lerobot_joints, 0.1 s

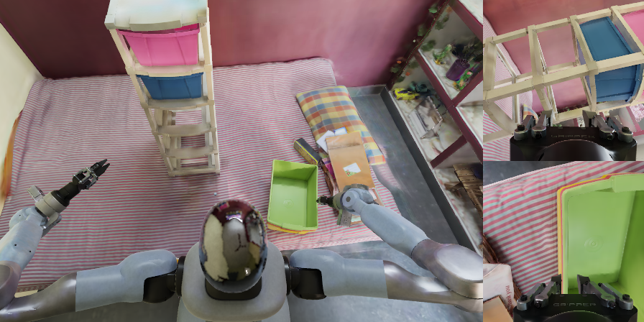R joints -43 -27 -13 126 -47 27 -16, 347 -387 202, 39 13 -91, 15 97 20, 23. L joints 28 29 41 -93 -142 37 70, 397 475 454, 76 -65 0, -17 -20 97, 43. Camera -111 -1 1313, 52 -3 -86, -1 -100 2
{"right_j1.pos": -42.7, "right_j2.pos": -27.3, "right_j3.pos": -12.6, "right_j4.pos": 125.8, "right_j5.pos": -46.6, "right_j6.pos": 26.8, "right_j7.pos": -15.9, "right_grip.pos": 22, "left_j1.pos": 28.2, "left_j2.pos": 28.5, "left_j3.pos": 41.1, "left_j4.pos": -92.8, "left_j5.pos": -142.4, "left_j6.pos": 36.5, "left_j7.pos": 69.6, "left_grip.pos": 41}

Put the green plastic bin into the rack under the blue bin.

{"right_j1.pos": -43.0, "right_j2.pos": -26.9, "right_j3.pos": -14.1, "right_j4.pos": 126.2, "right_j5.pos": -48.0, "right_j6.pos": 25.3, "right_j7.pos": -15.4, "right_grip.pos": 30, "left_j1.pos": 28.2, "left_j2.pos": 28.5, "left_j3.pos": 41.1, "left_j4.pos": -92.8, "left_j5.pos": -142.4, "left_j6.pos": 36.5, "left_j7.pos": 69.6, "left_grip.pos": 42}
